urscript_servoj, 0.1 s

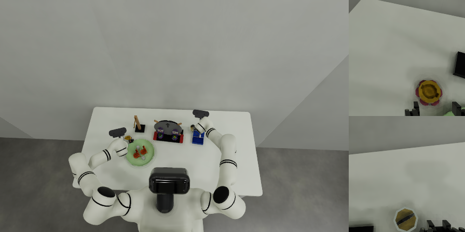R joints 66 94 -150 -42 68 49 52, 511 -213 57, 37 -7 -93, -18 -98 0, 18. L joints -39 -84 143 84 -30 -58 -81, 432 282 61, 48 12 -87, 26 -97 0, 55. Camera -86 -41 1330, 49 0 -87, -2 -100 -1
servoj([1.1536, 1.6478, -2.6171, -0.7359, 1.1792, 0.8585, 0.9098]) # right
rq_move(179) # right
servoj([-0.6831, -1.4699, 2.4922, 1.4676, -0.5204, -1.0043, -1.4126]) # left
rq_move(21) # left

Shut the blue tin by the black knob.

servoj([1.1540, 1.6277, -2.6211, -0.7777, 1.1724, 0.8817, 0.9334]) # right
rq_move(206) # right
rq_move(19) # left
